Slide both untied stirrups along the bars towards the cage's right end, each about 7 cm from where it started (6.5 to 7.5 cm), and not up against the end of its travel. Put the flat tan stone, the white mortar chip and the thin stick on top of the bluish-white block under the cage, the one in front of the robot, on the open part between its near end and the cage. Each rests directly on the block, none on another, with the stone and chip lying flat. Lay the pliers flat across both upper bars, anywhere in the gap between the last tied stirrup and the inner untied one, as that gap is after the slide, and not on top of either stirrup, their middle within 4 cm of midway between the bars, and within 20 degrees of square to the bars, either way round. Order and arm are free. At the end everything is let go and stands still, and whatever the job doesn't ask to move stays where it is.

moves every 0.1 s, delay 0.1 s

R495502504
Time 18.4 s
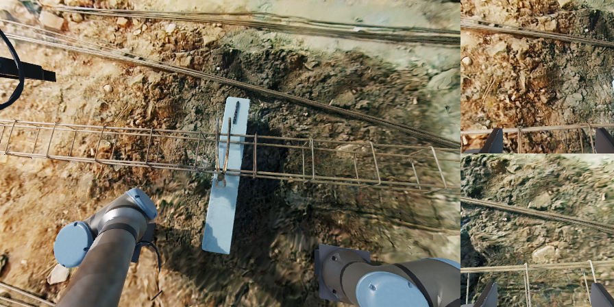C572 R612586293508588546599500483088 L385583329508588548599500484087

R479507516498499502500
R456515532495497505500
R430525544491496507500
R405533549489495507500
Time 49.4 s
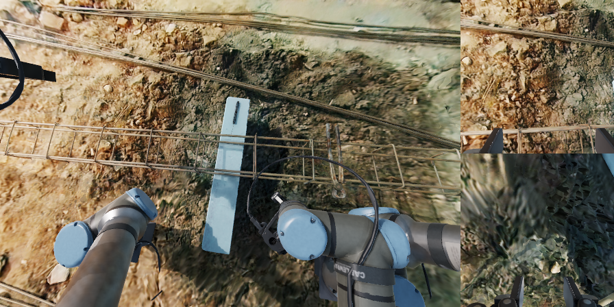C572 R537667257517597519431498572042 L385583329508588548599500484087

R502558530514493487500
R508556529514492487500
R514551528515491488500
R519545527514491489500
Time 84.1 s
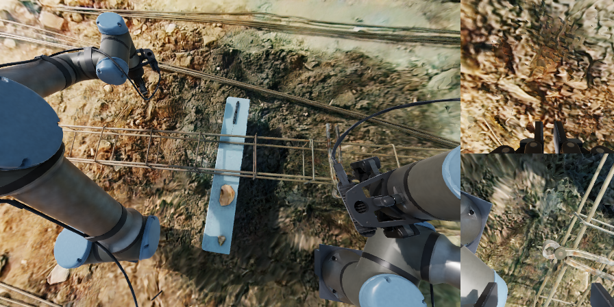C572 R568618259514599503475500597087 L385676384481598498556509418013

L424538508502477502500
L427536503501477502500
L416542500501474503500
L449526498501484502500
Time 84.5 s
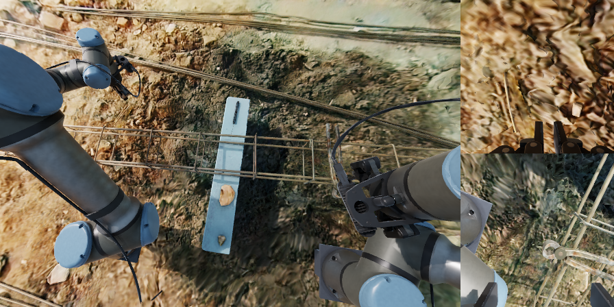C572 R568618259514599503475500597087 L353692388480598493580512442013

L478512498501494501500
L494503500
hold
hold
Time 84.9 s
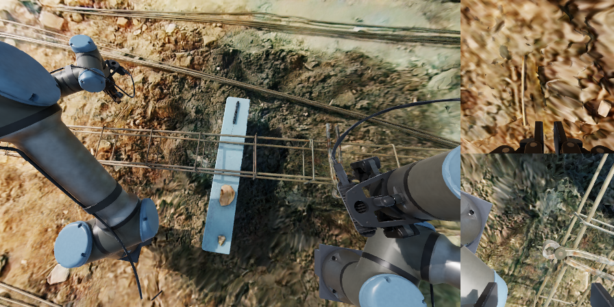C572 R568618259514599503475500597087 L344696388479598492585514449013

hold
L492515506497500498500
L474548517492502494500
L458580522488503490500
L461577516490503490500
L480542506494501494500
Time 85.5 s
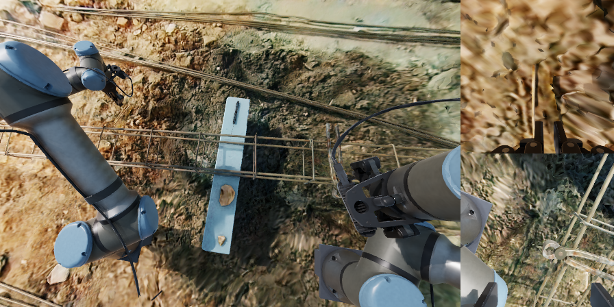C572 R568618259514599503475500597087 L335715394487598483585502447013

L496511501
hold
hold
hold
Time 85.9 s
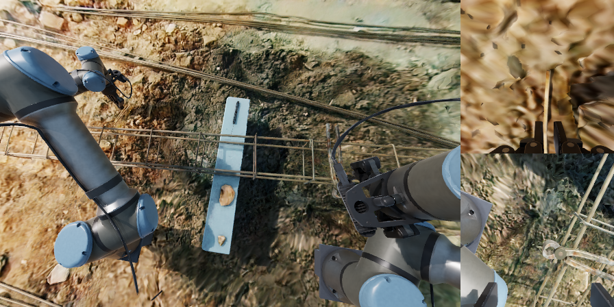C572 R568618259514599503475500597087 L331721395490597480584498446013

L501508501
L501523502
L501529503500499501500
L501518501
L500505501
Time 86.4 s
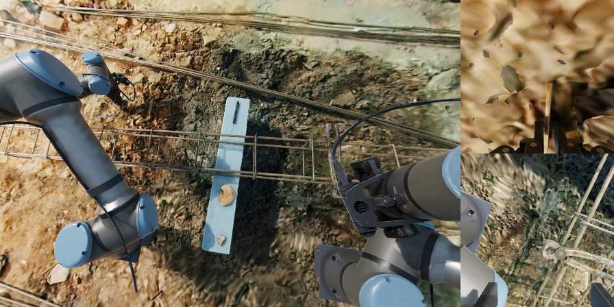C572 R568618259514599503475500597087 L332728395489597480585498447013

hold
hold
hold
L500501499500500499486
L500501499500500499486
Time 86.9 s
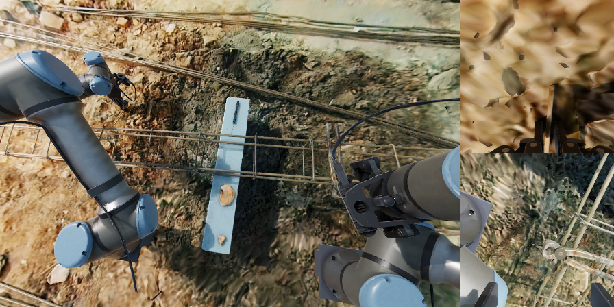C572 R568618259514599503475500597087 L332729396489597480585499447013

L501501499500500499486
L500501499500500500495
L500501499500500500495
L500501499500500500495
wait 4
L500495499
L500489499
L500483499
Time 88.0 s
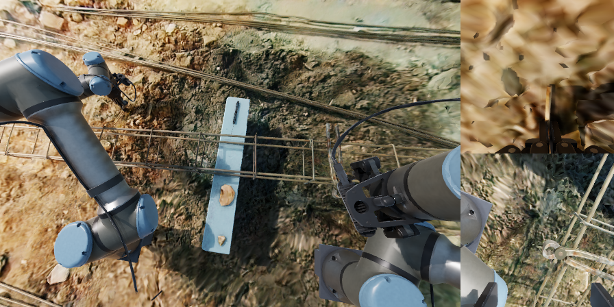C572 R568618259514599503475500597087 L332728396490597480585498447005

L499481501
L500481500
L500482500
L500488500
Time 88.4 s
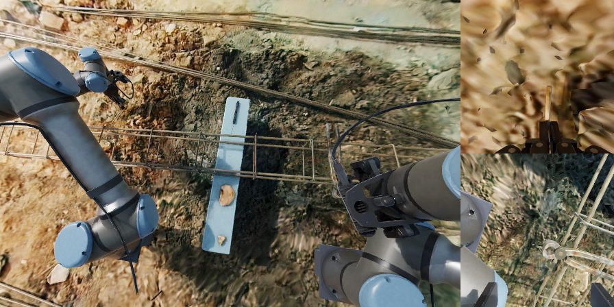C572 R568618259514599503475500597087 L332723395490597480585498447005

L499494501
L499498501
L499498501
L499498501
L499498501
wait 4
L502488501
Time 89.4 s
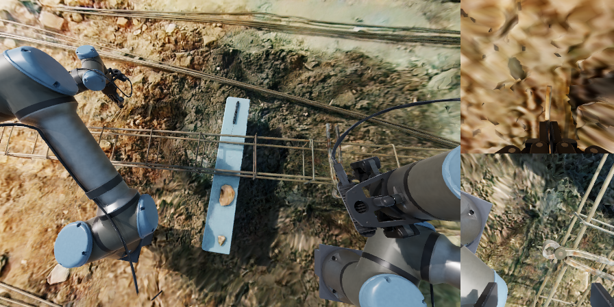C572 R568618259514599503475500597087 L332720396490597480585498447005

L509457504
L520415505
L532379501
L541360490501500501495
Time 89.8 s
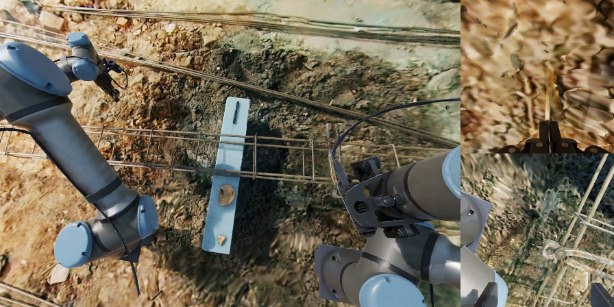C572 R568618259514599503475500597087 L336701396490597480585498447005

L546356478
L547367468
L540393466
L528432474
